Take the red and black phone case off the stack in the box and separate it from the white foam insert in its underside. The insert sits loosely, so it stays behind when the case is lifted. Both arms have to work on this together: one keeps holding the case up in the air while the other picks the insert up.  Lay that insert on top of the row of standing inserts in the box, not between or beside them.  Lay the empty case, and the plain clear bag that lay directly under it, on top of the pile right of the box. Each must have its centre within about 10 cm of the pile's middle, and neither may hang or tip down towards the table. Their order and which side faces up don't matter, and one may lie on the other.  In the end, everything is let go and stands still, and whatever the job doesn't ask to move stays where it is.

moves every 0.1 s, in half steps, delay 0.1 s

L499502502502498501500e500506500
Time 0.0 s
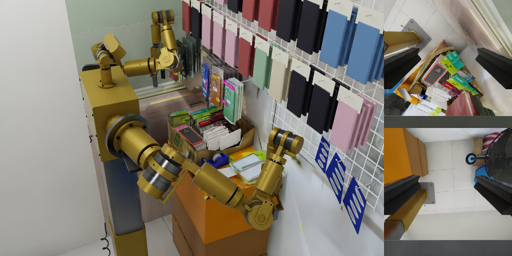C534 R577799529504600500537498407091e553747482 L457766739501600500535500594092e481714696

R495504496 L500508511506494500500e498520499
R495504496 L498518521512486503500e497540497
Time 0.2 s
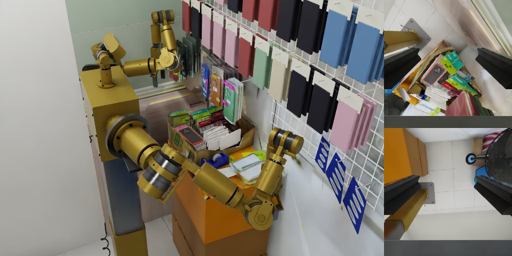C534 R577799529504600500537498407091e553747482 L457766739501600501533499595092e481715696

R496502499 L495526528518480503500e493558495
L495530535523478503500e488574493
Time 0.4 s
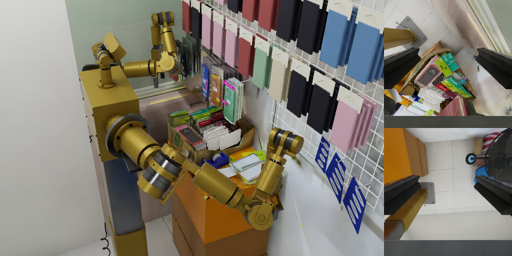C534 R577799529504600500537498407091e553747482 L457768742501600506525494597092e480719696

L495532539525478501500e481586493
L495532539529478498500e474596490
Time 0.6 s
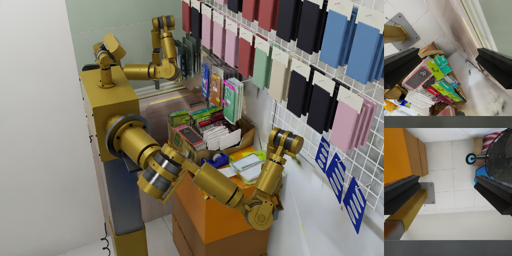C534 R577799529504600500537498407091e553747482 L457771746500599515516485598092e479727695

L498532538531480497500e465602486
L503532531531484497500e455606482
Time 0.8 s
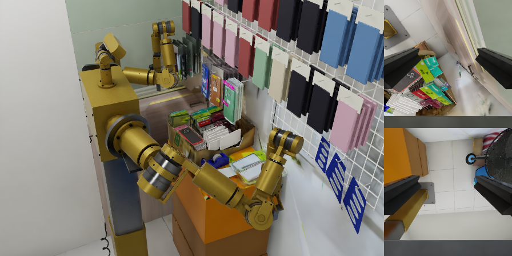C534 R577799529504600500537498407091e553747482 L458774750500597526506474596092e476737694

L506534522528490494500e447604481
L508532512526496493500e441598481
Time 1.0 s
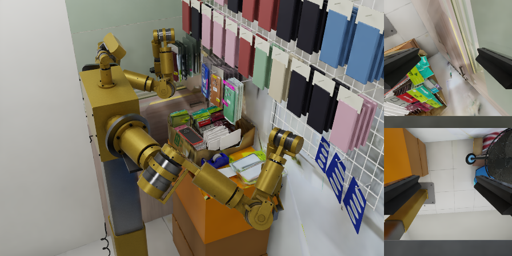C534 R577799529504600500537498407091e553747482 L458776753501594534500466594092e473745693

L513532499522498494500e435592479
L515536489518502492500e432584477
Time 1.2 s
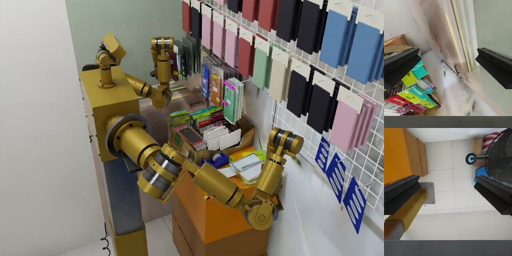C534 R577799529504600500537498407091e553747482 L461780754504589546494455589092e465757690

L513536477514506493500e429574478
L512536470509508495500e433562480
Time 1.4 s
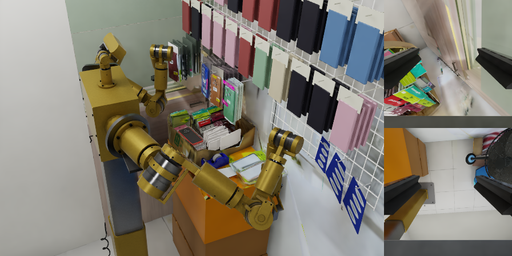C534 R577799529504600500537498407091e553747482 L462782753507586550492450586092e460764689

L511534468506510496500e441550481
L506530468503510497500e448540484
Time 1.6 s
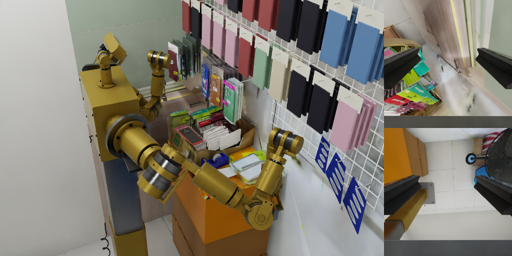C534 R577799529504600500537498407091e553747482 L464786750512584553493447585092e452771686

L504524474501506498500e461528489
L502516484e477516493
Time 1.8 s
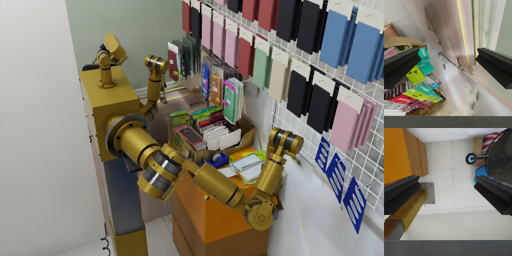C534 R577799529504600500537498407091e553747482 L465789746515583553494447585092e448775685

L500508494e491506496
hold
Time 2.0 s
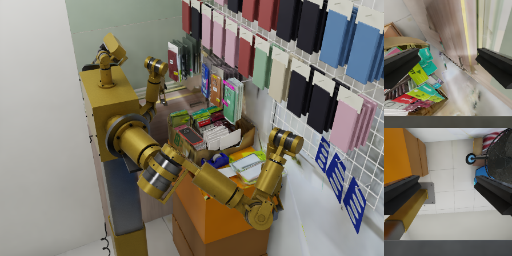C534 R577799529504600500537498407091e553747482 L465790745516583553494447585092e446776684

hold
hold
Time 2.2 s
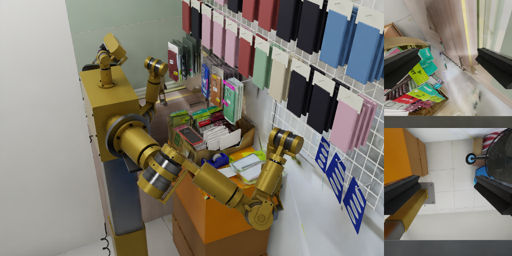C534 R577799529504600500537498407091e553747482 L465790745516583553494447585092e445776684

hold
L504502500499504502500e499500502
L518504492499512504500e502500501
L537508482499522508500e502500501
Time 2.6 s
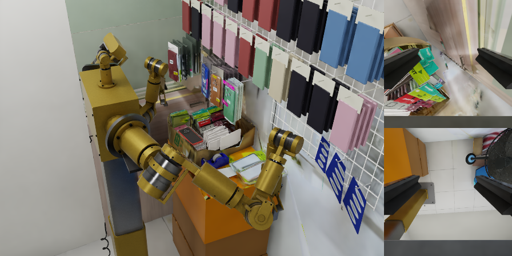C534 R577799529504600500537498407091e553747482 L467791744516584552497447585092e445776684

L553514474497532512500e503498499
L562520464495540513500e503498499
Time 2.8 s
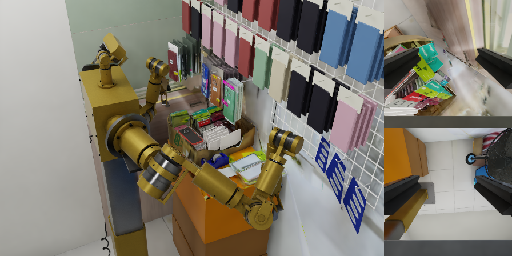C534 R577799529504600500537498407091e553747482 L471792742519585550508448585092e445776684

L566524453492544514500e504496500
L566530442492548516500e504496500
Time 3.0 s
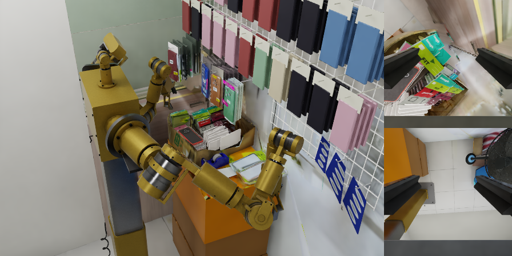C534 R577799529504600500537498407091e553747482 L479794737522587545524451584092e446776684

L563534433491550518500e504496500
L553538426488548519500e505496498
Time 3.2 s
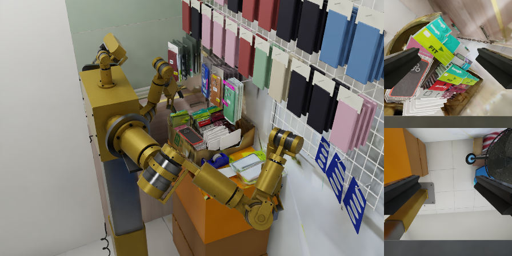C534 R577799529504600500537498407091e553747482 L486798731524590537543456579092e446776684

L545538425488548519500e505496498
L534536425487544516500e503498499
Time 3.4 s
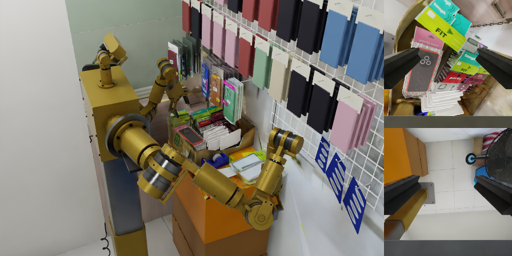C534 R577799529504600500537498407091e553747482 L491802722523593528560463571092e447775684

L524532428488538515500e503498499
L516526438489532511500e501498498
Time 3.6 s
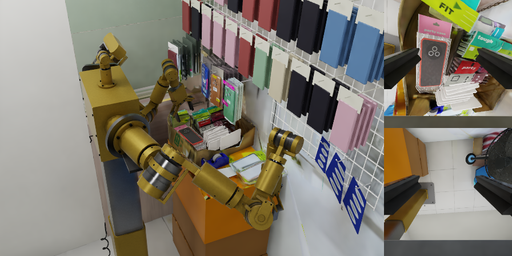C534 R577799529504600500537498407091e553747482 L495806714522595520573470562092e447775684

L510520452491524507500e501500498
L504512474496514505500e500500500
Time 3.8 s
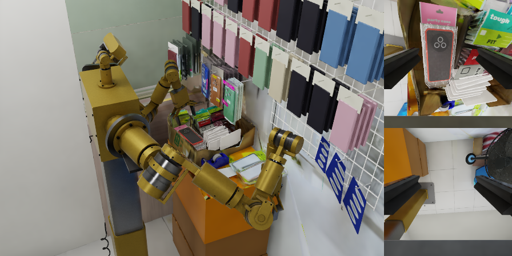C534 R577799529504600500537498407091e553747482 L496808709520597515579474556092e447775683

L499504491e500500500
hold
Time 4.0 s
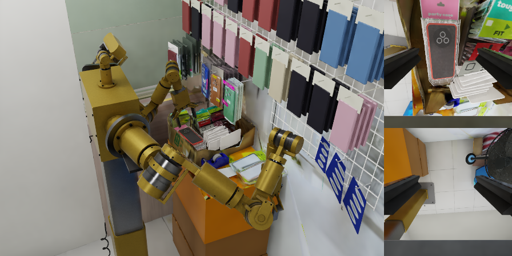C534 R577799529504600500537498407091e553747482 L497809706519597512583477552092e447775683

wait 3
L501512498495500502500
L501524498490502504500
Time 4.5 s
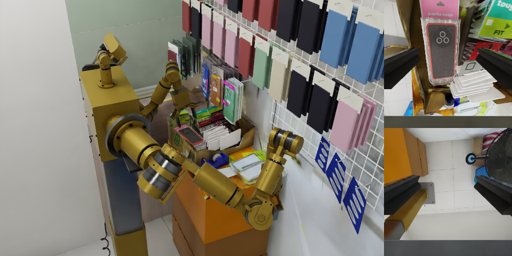C534 R577799529504600500537498407091e553747482 L497810705519597511583478551092e447775683

L500528500487502506500
L500526500487500506500
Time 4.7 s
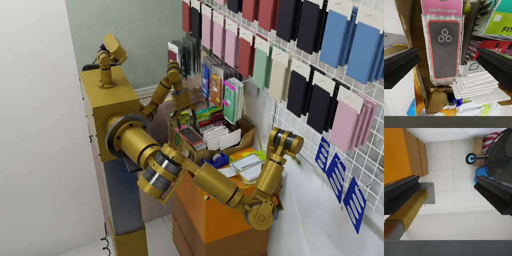C534 R577799529504600500537498407091e553747482 L497813705517598507584482551092e447775684

L501526498489500506494e501508535
L501526498489500506494e499510540
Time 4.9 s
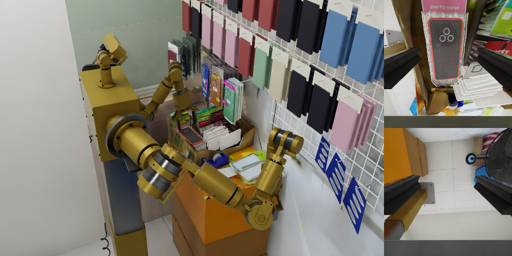C534 R577799529504600500537498407091e553747482 L497815705516599503584485552092e447775685

L499528508489500506495
L500526504489500506500
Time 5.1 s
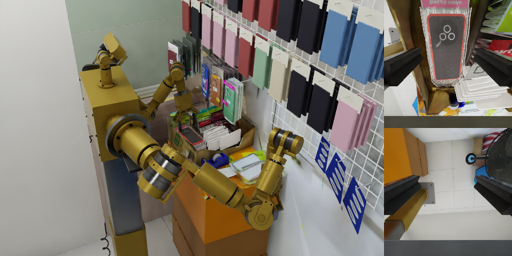C534 R577799529504600500537498407091e553747482 L497818704513599497585490552086e447776690

L499526502492500503500
L500528500495500502500e485514526
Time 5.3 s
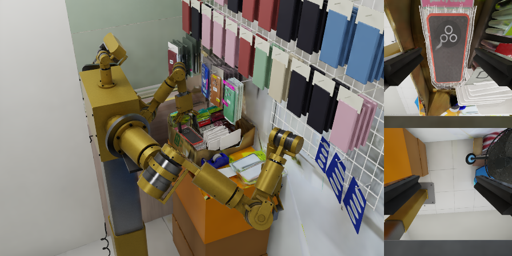C534 R577799529504600500537498407091e553747482 L497821704511599494585493552086e447777691

L498530499495500502500e483516532
L496530505497500503500
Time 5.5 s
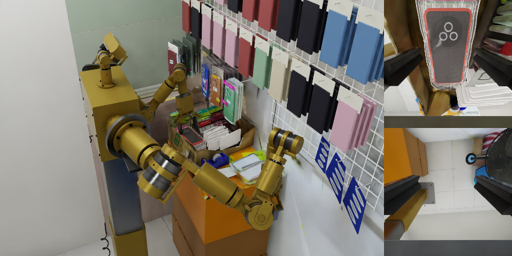C534 R577799529504600500537498407091e553747482 L498824703511599491585495552086e446778694

L496524505
L497514501
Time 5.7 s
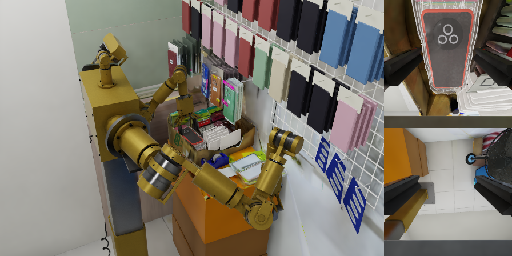C534 R577799529504600500537498407091e553747482 L498827704510599491586496552086e444780696

L500508500e492506525
L500506500497500501481e495504524
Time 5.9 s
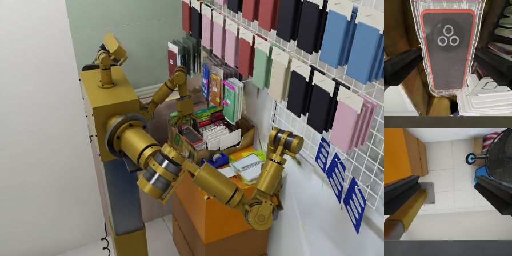C534 R577799529504600500537498407091e553747482 L498828704510599490585496552086e444780696

L497504507499502502481
L499500502500500500488
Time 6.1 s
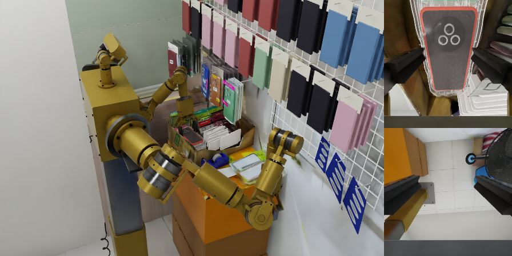C534 R577799529504600500537498407091e553747482 L498828704509599489586498551077e443781699

L500500500500500500492
L500500500500500500492
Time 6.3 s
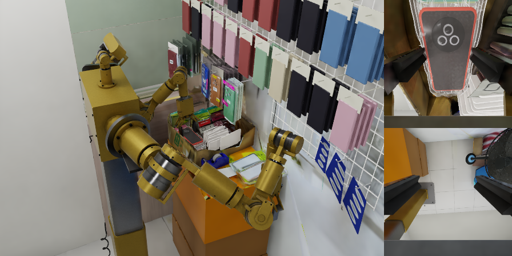C534 R577799529504600500537498407091e553747482 L498829704509599489586498551075e443781699

L500500500500500500492
L499466497501508496490
L499434497503516493490
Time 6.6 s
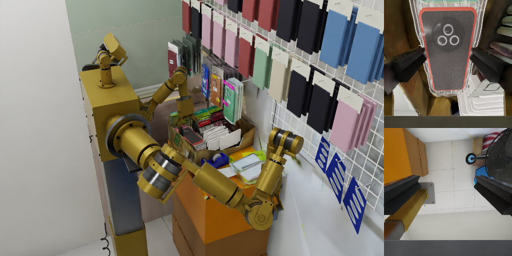C534 R577799529504600500537498407091e553747482 L498829704509599489586498551075e443781699

L503432497505524487490
L502440494506528485490e514488525
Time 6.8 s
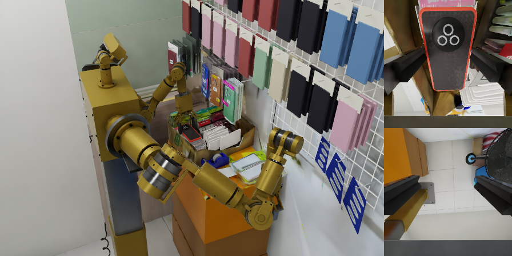C534 R577799529504600500537498407091e553747482 L497820704511599490590494544075e446778700

L500444494506530485490e511490537
L499446502506532485490
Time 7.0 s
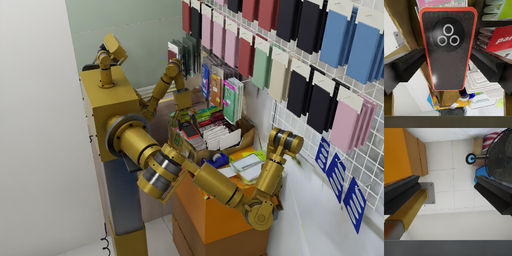C534 R577799529504600500537498407091e553747482 L497814702516598490594489533075e448777703

L501470503504516491490
L499494519505504498490
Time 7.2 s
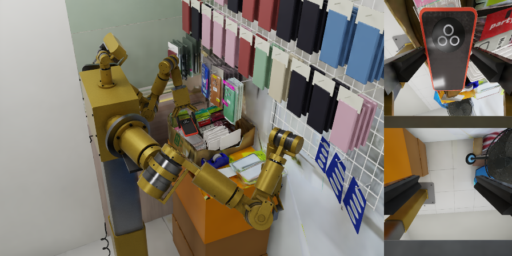C534 R577799529504600500537498407091e553747482 L497809701519598489596484523075e448776710

hold
hold
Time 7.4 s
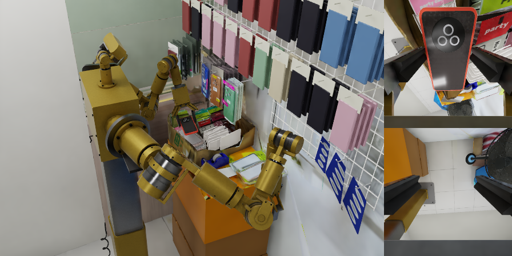C534 R577799529504600500537498407091e553747482 L497809702520598490596483523075e448776712

hold
R501504509502498501500e500502504
R500510537504492500500e499506514
R497520574509484499500e499510530
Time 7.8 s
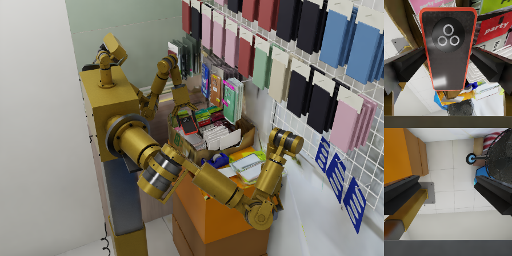C534 R577799530504600500538499408091e553747483 L497809702520598490596483523075e448776712

R491530610514476501500e496516543
R484532642520470499500e495516556
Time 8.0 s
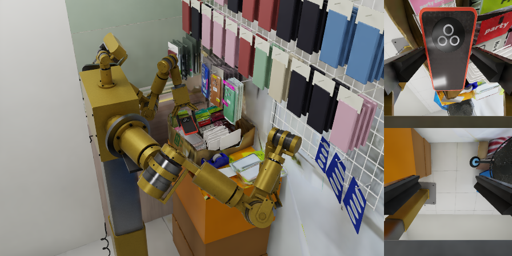C534 R577802540504600505545503411091e552749487 L497809702520598490596483523075e448776712

R472534669520464497500e492516568
R459532690523458496500e489514582
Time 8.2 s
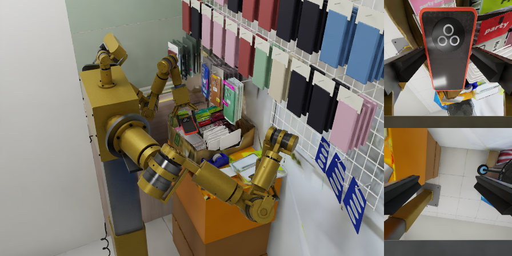C534 R575806556503599513555509417091e552750493 L497809702520598490596483522075e448776712

R443524708526456493500e484512588
R426518718526454489500e480508593
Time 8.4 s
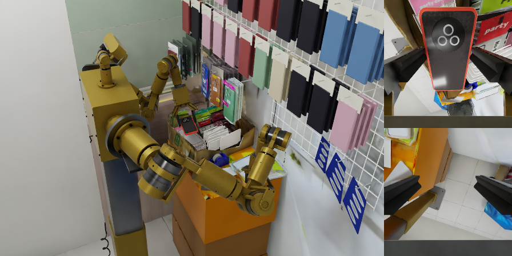C534 R571809577503597523568515428091e550752501 L497809702520598490596483522075e448776712

R409512720527450487500e476502598
R392502718527448485500e472496599
